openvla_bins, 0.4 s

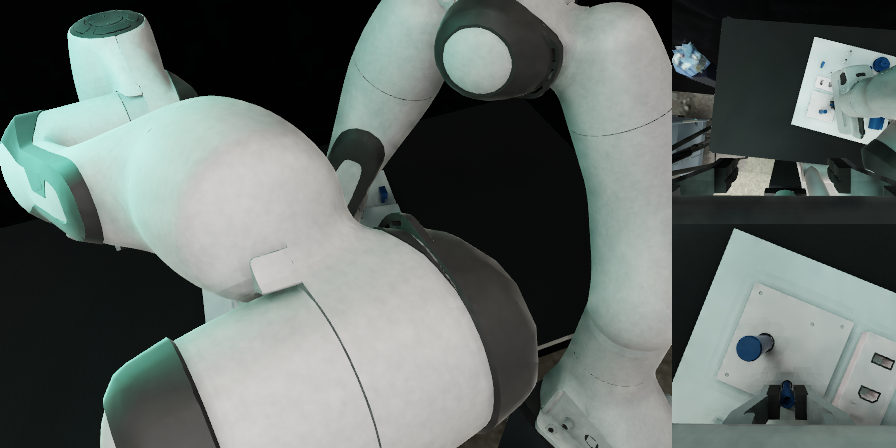R -91 94 1190, 0 69 72, -57 -60 57, 11. L -221 5 869, -2 69 73, 89 -32 33, 78. Camera 961, 0 -69 -72

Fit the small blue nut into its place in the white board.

128 129 129 128 128 128 0 128 128 128 128 128 128 255
